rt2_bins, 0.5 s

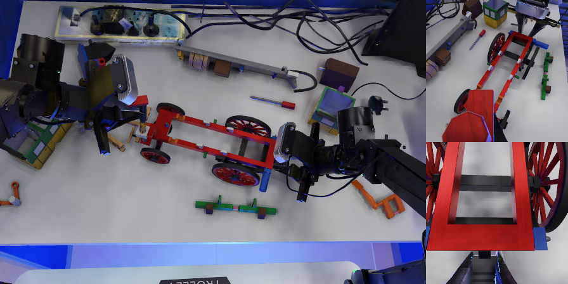R 280 -185 43, 22 67 -71, 95 -30 0, 22. L 324 91 199, 16 -80 -58, -98 -19 -1, 12. Camera -4 10 856, 38 -7 -92, -4 -100 6

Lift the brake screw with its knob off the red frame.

0 128 128 128 128 128 128 255 129 128 129 128 128 128 255
